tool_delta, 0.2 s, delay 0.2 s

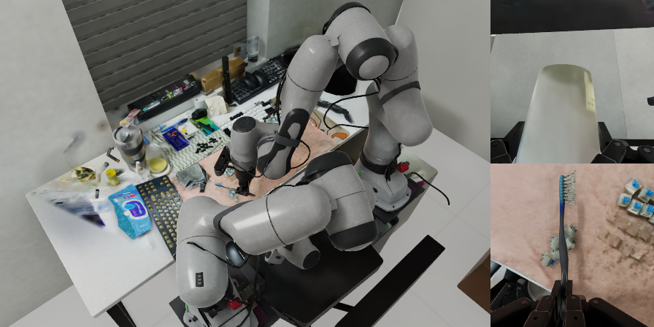R 3 1126 798, 1 100 2, 34 -2 94, 9. L 35 1255 753, -50 51 70, -82 0 -58, 80. Camera 1176, 0 77 64, 100 0 0

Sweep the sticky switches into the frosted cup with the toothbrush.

R508541492502501454491 L504520497501503501459
